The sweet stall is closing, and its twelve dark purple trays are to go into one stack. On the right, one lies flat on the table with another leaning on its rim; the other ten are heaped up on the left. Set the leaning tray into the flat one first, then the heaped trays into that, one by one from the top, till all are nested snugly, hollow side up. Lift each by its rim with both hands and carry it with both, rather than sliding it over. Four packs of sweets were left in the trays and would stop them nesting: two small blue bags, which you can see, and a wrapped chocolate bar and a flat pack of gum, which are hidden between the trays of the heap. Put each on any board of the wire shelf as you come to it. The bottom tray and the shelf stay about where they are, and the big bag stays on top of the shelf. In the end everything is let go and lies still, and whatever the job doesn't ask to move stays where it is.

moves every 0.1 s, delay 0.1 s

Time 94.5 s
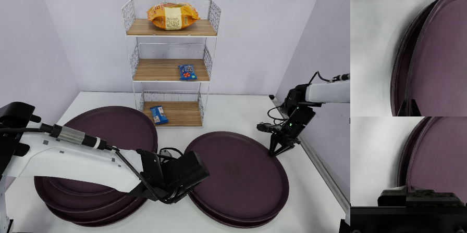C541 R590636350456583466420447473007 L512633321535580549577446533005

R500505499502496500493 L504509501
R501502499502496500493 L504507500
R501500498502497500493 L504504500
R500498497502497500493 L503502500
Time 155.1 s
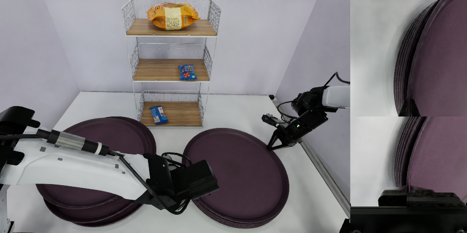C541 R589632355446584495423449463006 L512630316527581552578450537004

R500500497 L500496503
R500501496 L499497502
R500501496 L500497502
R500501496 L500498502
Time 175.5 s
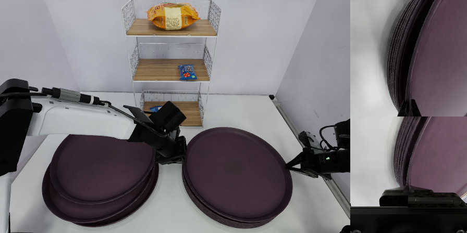C541 R595628334456580540414449507004 L509628337552584513585449493005

R502500500499500501512 L498499501501499499511
R505499500499501500525 L497497500500501499523
R517500503498506497514 L501493490499507497513
R526500504496510493514 L503489483498510496513
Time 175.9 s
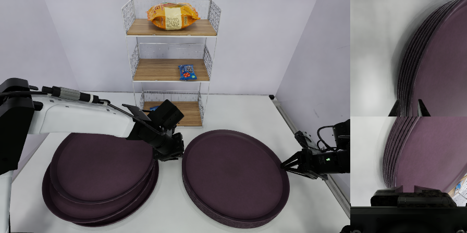C541 R590626332446575537418442497024 L506629342548586520587451500024

R531498505495511491505 L502485481498511496505
R531489507495512490500 L502475480497511496500
R528481508495512490500 L502465479498511496500
R513483509493509492500 L490458479498511496500
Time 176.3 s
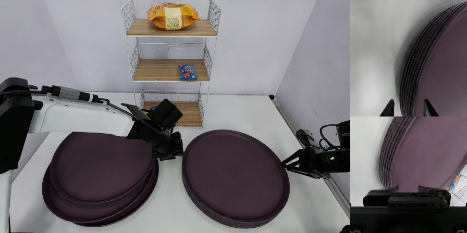C541 R590623331443574537420441494033 L504629343546586521588452502033

R500489508491507495500 L480452481499511495500
R501500507489508495500 L482457482500511494500
R494506508488509496500 L473469480499512495500
R491508512488511495500 L467484475497514498500
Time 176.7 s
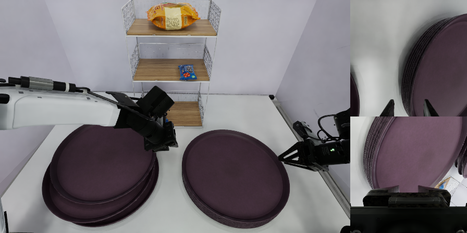C541 R584616331439572533422439488033 L498618346547585525587450504033

R483508516489511496500 L460492473496514499500
R480508522491512495500 L459490474497515498500
R481508528493514494500 L461486475498515496500
R480508532494515494500 L463485474499516495500
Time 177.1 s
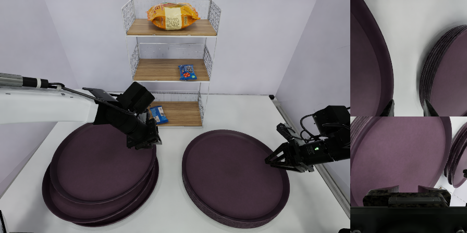C541 R571616328433571521426434487033 L483617346544586525588453507033

R494507534496517492500 L478488474498517495500
R494507537498518491500 L477492473498517496500
R491507538499518491500 L476494473497517496500
R481508538499516490500 L467497472497516496500
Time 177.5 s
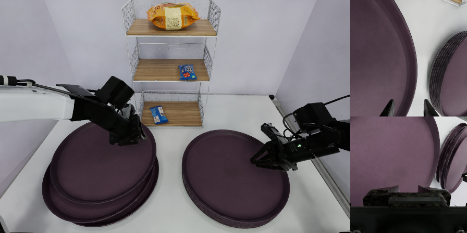C541 R560616328429569514429430488033 L472615347544586527588453506033

R490509538500517490500 L477494474497516495500
R491509542501519489500 L479494474498516494500
R488509544502520489500 L480496474498517494500
R479508545503519489500 L471499473498517494500
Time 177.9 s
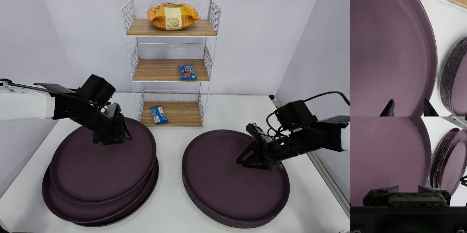C541 R550616328428569508431429487033 L459614348543586527588454508033

R487508544503519490500 L480497474498516494500
R487508546504521490500 L482496474499517494496
R484507548505521490500 L483498474499518493500
R474506547505520490500 L474500475498517493500
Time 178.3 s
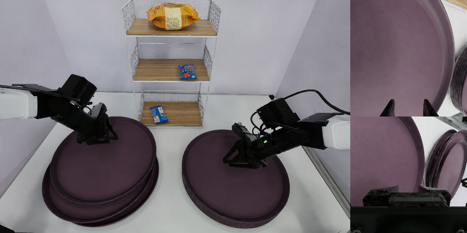C541 R539617329428570505431429487033 L447614348541587528589455508031

R482506546506520490500 L482500475498516493500
R483506548506522490500 L485498475499517493500
R482506550507523490500 L487498475500518492500
R473506551507522490500 L478498476500517491500
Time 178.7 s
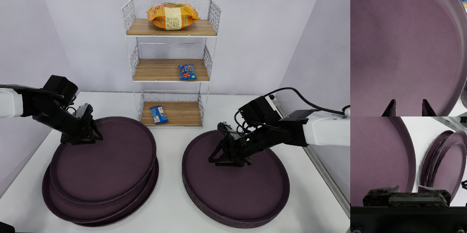C541 R529617329429571502430430486033 L434616348540588527590456509029

R481507548507522491500 L487498477500516491500
R480506549507523491505 L490497477500517491500
R478505550507523491505 L493497477501518491500
R469503552508523491500 L486497479501517490500
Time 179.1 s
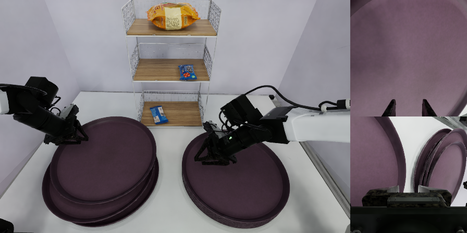C541 R518617331431572501429432485036 L422616348539588527590457510029

R480506548507522491500 L494496481501515490500
R482509547507524490500 L499496482501516490500
R481508548507524489500 L503496484501517489500
R473507550508524489500 L498496487502516489500
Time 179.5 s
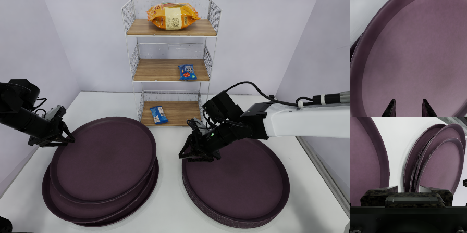C541 R507616333432573502428433483037 L412617346538589526590458510029

R468508548508524489500 L493495491503514489500
R470510548507524488500 L495493493504514489500
R484511547507525489500 L505491494504515489500
R486511548507525489500 L507492494505515488500
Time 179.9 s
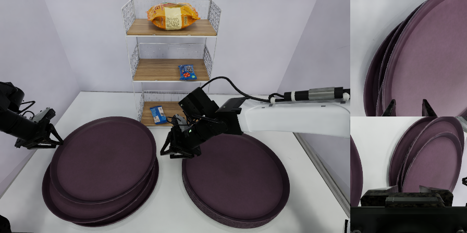C541 R494615334433575503426435482037 L402619345538589525590459511029

R488512547507525488500 L508492494505514488500
R486513548508525488500 L505494495505513488500
R488517546509525488500 L505494496505512488500
R502527543508525488500 L510498498506513488500
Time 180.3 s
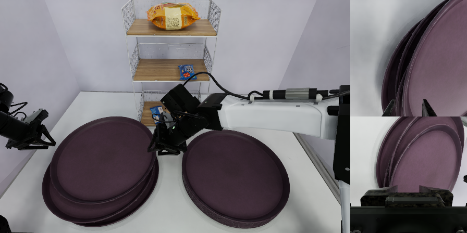C541 R484614336436577504424437482037 L396619345538589524591459510029

R510530544508525489500 L515500498506512488500
R514526546508524491500 L520499498507512488500
R514524546508523493500 L524500499507512488500
R513524545508523494500 L526501498507511488500
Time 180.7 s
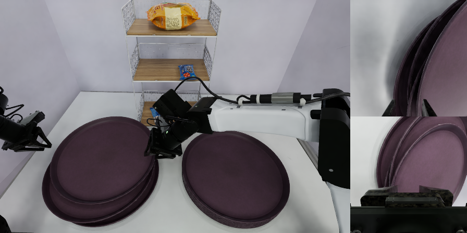C541 R481619336440580505421442483037 L391622345538590523591459509029

R513525545509523494500 L526504498506511488500
R513527545509523494500 L527506497506510488500
R513530543508523493500 L527506496506510488500
R513530543508523493500 L526506496506510488500
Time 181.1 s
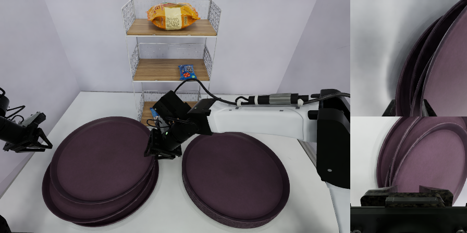C541 R481620336440580506421441483037 L391624345538590523591459508029

R512529542508522494500 L526503497506510488500
R513526542508522494500 L526501498506510488500
R513522542508522494500 L526498497505510488500
R512520542508522494500 L526497496505510488500
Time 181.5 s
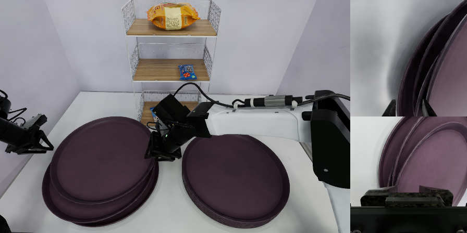C541 R481623336440580506420442484037 L391626346538589523591459508029

R513519542508522494500 L527497495505510488500
R513519542509522494500 L527496495505510488500
R513518540508521494500 L525495496505509488500
R513512535508519494500 L522493499505508490500
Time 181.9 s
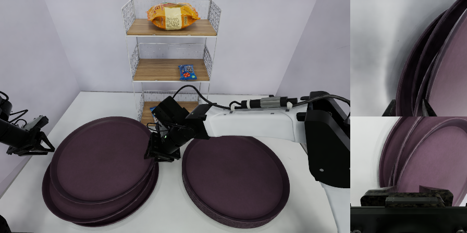C541 R480625338441580507420442486037 L392627344540589522590457506029

R513509531508516494500 L519492501505506490500
R513509530509515494500 L518492501504504490500
R513509530509514494500 L517492501503502490500
R513509529509514494500 L517492501502501490500
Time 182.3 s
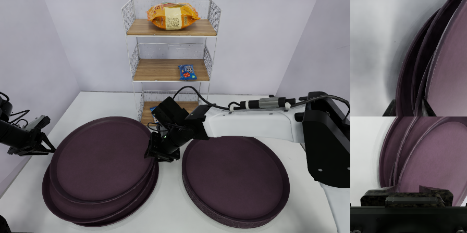C541 R480625338441580509420442489037 L392628345541588523591458500029

R513509529509514494500 L517492501502500490500
R513509529509514494500 L517492500502500490500
R508501518509513494484 L510491500501500490493
R503492506508513494484 L503489499501500490493
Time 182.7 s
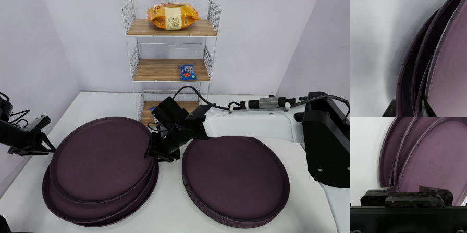C541 R480625338441580509419442490035 L392628345542588523591458499028

R501488501508513494489 L499489499500500491495
R502481502508512495500 L495484500500499494500
R505474507508511496500 L492480504
R509467515508511496500 L492475505
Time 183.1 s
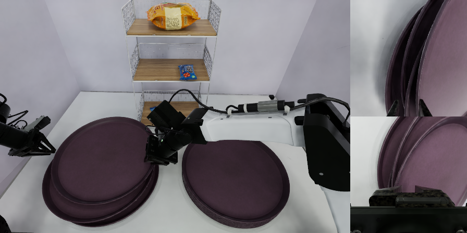C541 R479626335443582510418444491022 L395625343550584522586450498022

R510460522509512497500 L492473505
R508456523510512498500 L492475504
R508458523510512499500 L491477504
R514468528509511498516 L496479503502498502505
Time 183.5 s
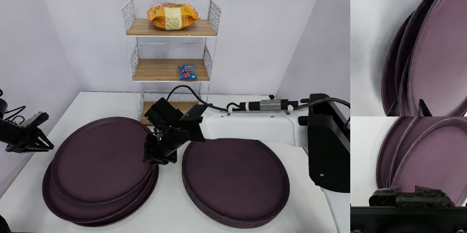C541 R478623334444583509417445492022 L395621343551583521585448498022

R517474534509511498516 L499481503502498502505
R518477538510511499511 L501482503503498503500
R518478539510510499500 L502483504503498503500
R516479537511509499500 L503485505502497502500
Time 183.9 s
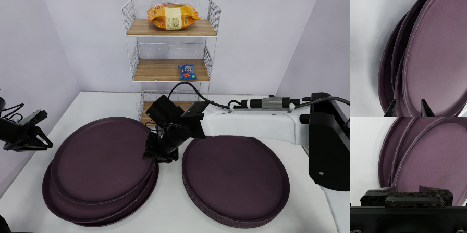C541 R480623337446583510416446494037 L396618343551583521585448497026

R512479530510508499500 L501488504501497502500
R509482524510507499500 L498494504501497502500
R507485521509507500500 L496498504501497502500
R506488520509507500500 L496501504501497502500
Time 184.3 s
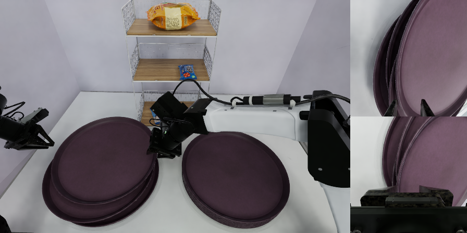C541 R482623340446583512416446494037 L397617343551583522586448497026

R506491520509507499500 L496504504501497502500
R508494520509507499500 L496505504501497502500
R509495520509508498500 L495503506501497502500
R510495519508508497500 L495501507502497502500
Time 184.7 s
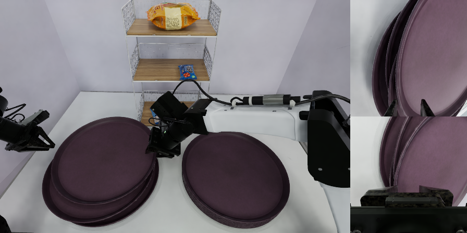C541 R481622340444582512417445494037 L398618342551583521585448497026

R509492519508508497500 L495500506501497502500
R509491520508508498500 L495500506501497502500
R509491520508508498500 L495499505501497502500
R509491520508508498500 L495499505501497502500
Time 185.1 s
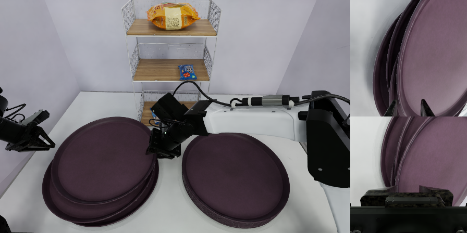C541 R481623340444582512417445493037 L397619343551583522585448497026

R509492519508508497500 L496499504
R509492516507507497500 L496499503
R507492513506506498500 L497499502
R505492510505505498500 L497499501
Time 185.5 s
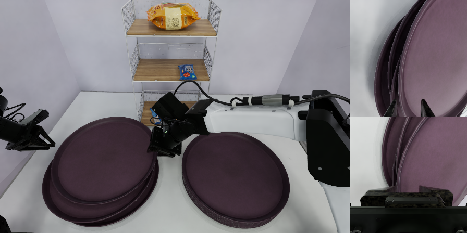C541 R482623343446582516416446494037 L397619344550583523586448499026

R504492507504503499500 L498499500
R502492504503502500500 L498499500
R500493502 L498500500
R500496500
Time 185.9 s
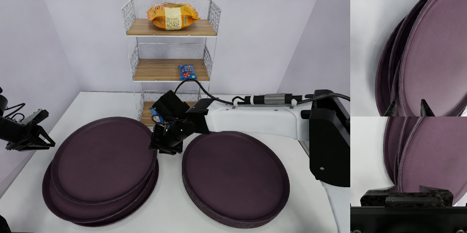C541 R484621345447582521415447494037 L397619344550583523586449499026

hold
R499502498
R499502498
R499502499
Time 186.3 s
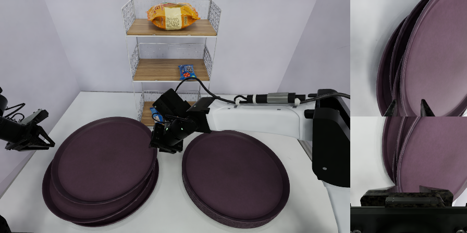C541 R484620345447582522415447494037 L396619344549584523586450499026

R499502498
R499502499
R499502499
R499502499
R500502499
R500502499
hold
R501508499 L502504500500501499500
R502513499499500500500 L504508500
R503516499 L505510500
R503519499 L506513499
R501518500 L505514499
R500516501 L504515499
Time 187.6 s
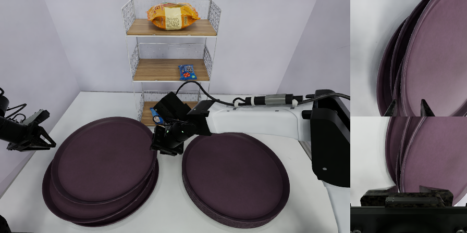C541 R484623345448582522415447495037 L397620344549584524587450498026

R499516502 L503516499497500498500
R500519501 L504517498497500498500
R500520501 L504516498496500498500
R501520500 L504515497496500498500
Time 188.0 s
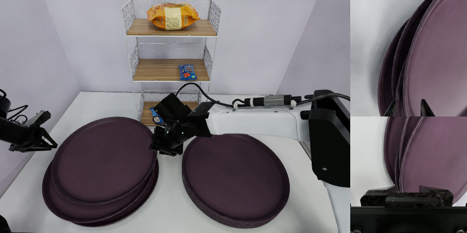C541 R484623345446581523416446494037 L397622345548584525587451497026

R502520500497500498500 L503512497496500498500
R502520499497500498500 L503511497496500498500
R502520499497500498500 L503511496496500498500
R502520499497500498500 L503511496496500498500
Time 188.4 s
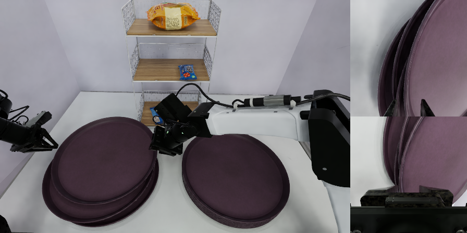C541 R483623346446581523416445494037 L397623345548584526587451497026

R502520499497500498500 L503510496496500498500
R502519498497500498500 L503506497497500498500
R502514498498500498500 L502501499
R501506498
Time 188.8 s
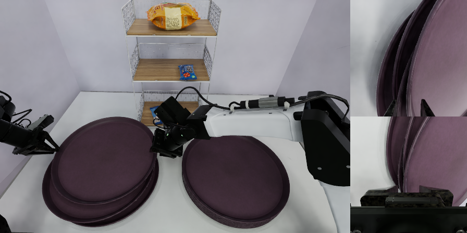C541 R484628346447582522415447495037 L398625344550584522586449498026

hold
R499496500
R499497500
R500497500
